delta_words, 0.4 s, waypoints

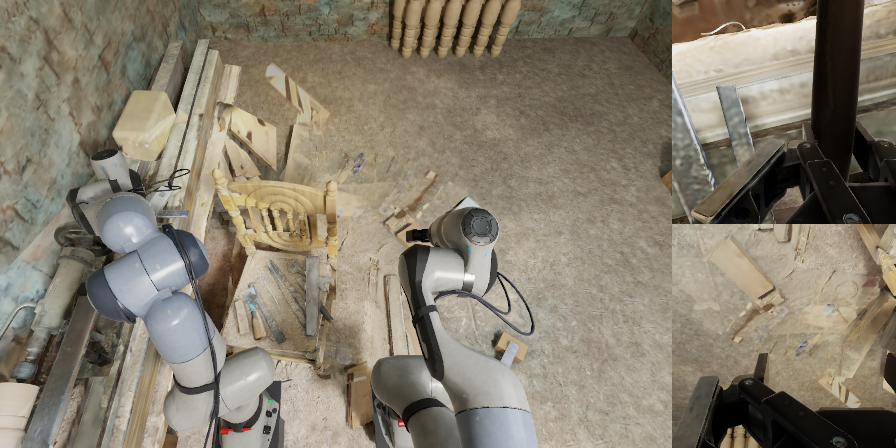R 260 853 535, -1 88 48, -100 0 -2, 88. L -627 1051 658, -1 99 -15, -13 -15 -98, 32. Camera 1357, 0 83 56, 100 0 0

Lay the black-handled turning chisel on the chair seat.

L right 59 up 59 away 7 tipaway 3 cw 17 tipright 1 close 32
